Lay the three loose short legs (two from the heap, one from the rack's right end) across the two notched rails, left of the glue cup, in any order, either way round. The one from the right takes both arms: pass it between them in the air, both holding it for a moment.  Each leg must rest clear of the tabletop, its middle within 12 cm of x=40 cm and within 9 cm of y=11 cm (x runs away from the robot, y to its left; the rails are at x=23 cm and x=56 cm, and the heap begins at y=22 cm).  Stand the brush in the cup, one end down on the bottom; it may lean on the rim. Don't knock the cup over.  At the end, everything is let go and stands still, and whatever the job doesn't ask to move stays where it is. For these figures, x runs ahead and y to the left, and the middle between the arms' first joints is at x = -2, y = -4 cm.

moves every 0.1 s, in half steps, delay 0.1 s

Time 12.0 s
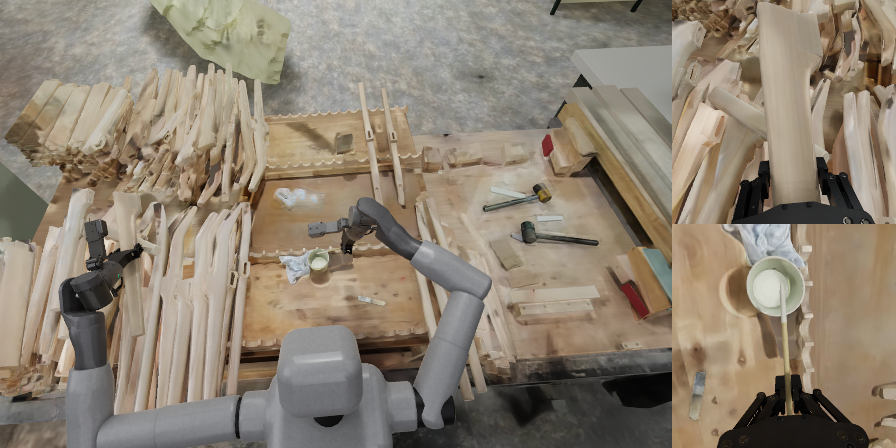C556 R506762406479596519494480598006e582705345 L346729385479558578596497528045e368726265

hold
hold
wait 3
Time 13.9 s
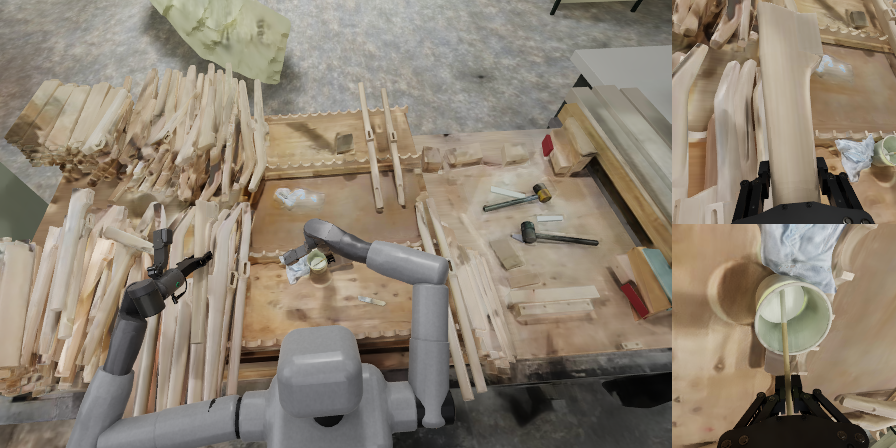C556 R495778408509595530464475590009e555696348 L400741386518559578595468503045e368728263

R499502498500500500522 L616566510491512489490
R499500498500500500505 L616570510490512487490
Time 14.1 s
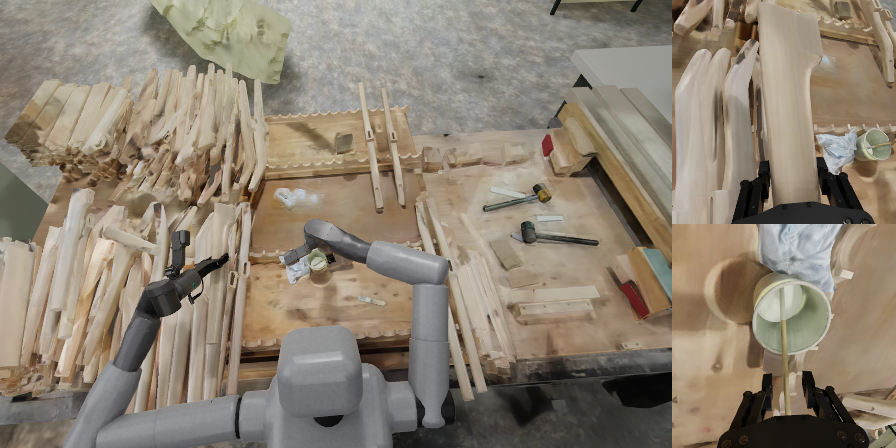C556 R495778408509595530463475590032e555696348 L411747388523560577593464500045e368726266

R498482492e491470489 L615574508490514490490
R496462489e490458483 L613576509490512490490
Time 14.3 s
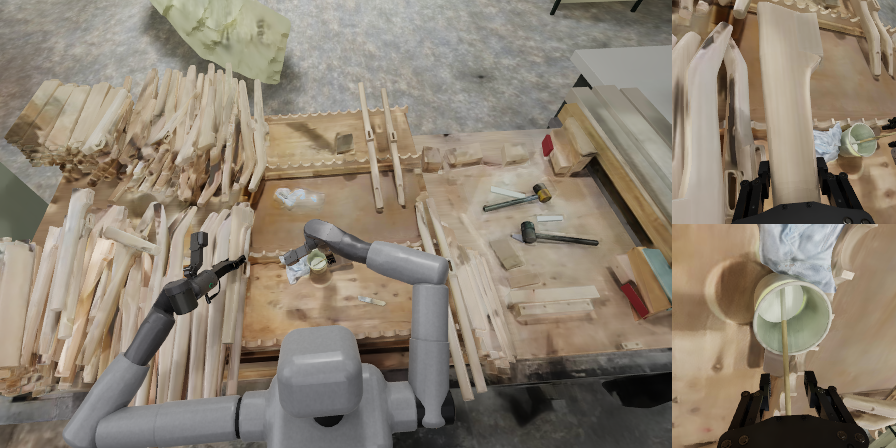C556 R495778407509595529464476590034e555695348 L423753389529560574591460497045e368724271

R507442484503506505500 L612576510490510490490
R517442470501514513500 L609578510491512492490
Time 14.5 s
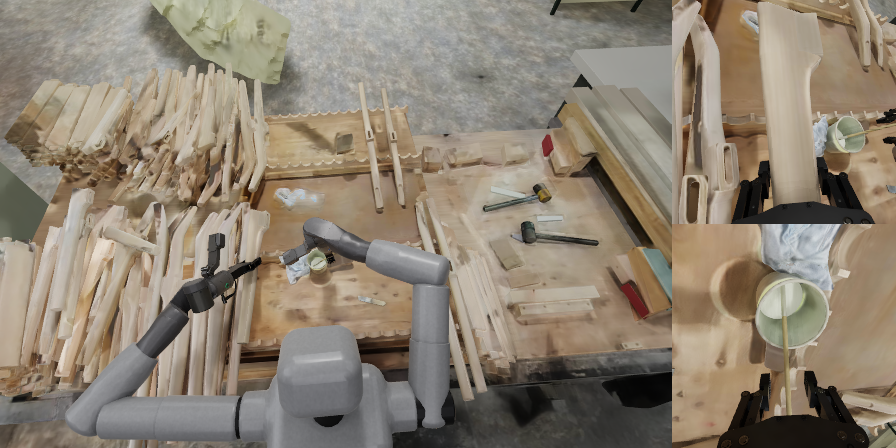C556 R495774406509595530464475590034e556691346 L435760391534561572590456495045e368721278

R538454462503524526500 L605582507491512492490
R553468456504532535500 L601586507489508493490
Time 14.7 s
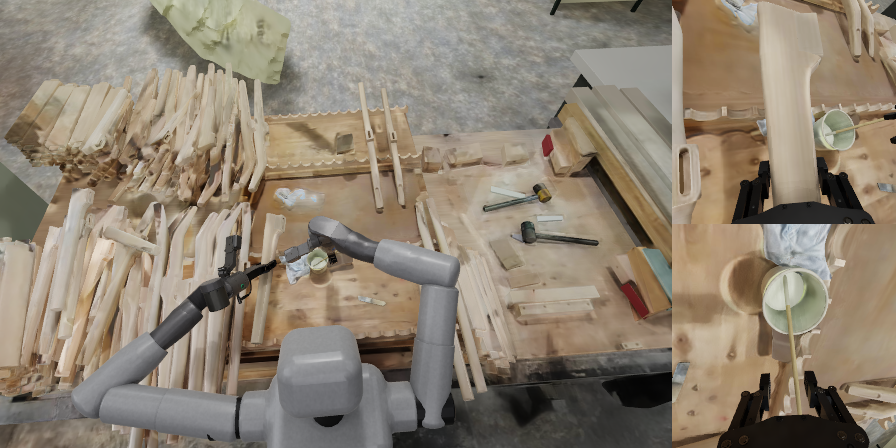C556 R498768402505595530472472592034e563689344 L446767392539561569588453492045e369719286

R567482453503536537500e639528465 L580590503492506498490
R568488454505538536500e635548458 L561592498495504498490
